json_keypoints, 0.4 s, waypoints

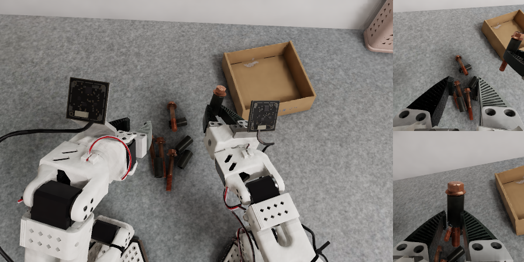R 212 -49 143, 86 30 -40, 17 -93 -33, 17. L 156 65 205, 74 -21 -63, -19 -98 10, 25. Camera -2 -6 557, 40 -2 -92, 1 -100 2
{"right": {"points": [108.7, -85.8, 190.7, 209.3, -32.2, 148.8, 215.6, -66.5, 136.6]}, "left": {"points": [66.4, 90.0, 281.3, 151.6, 43.0, 207.5, 160.1, 86.9, 203.0]}}

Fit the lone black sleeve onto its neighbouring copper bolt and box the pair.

{"right": {"points": [192.4, -111.3, 184.7, 293.3, -94.1, 121.3, 288.2, -111.0, 111.8]}, "left": {"points": [102.1, 123.1, 257.0, 171.0, 107.6, 157.2, 163.6, 153.0, 155.6]}}
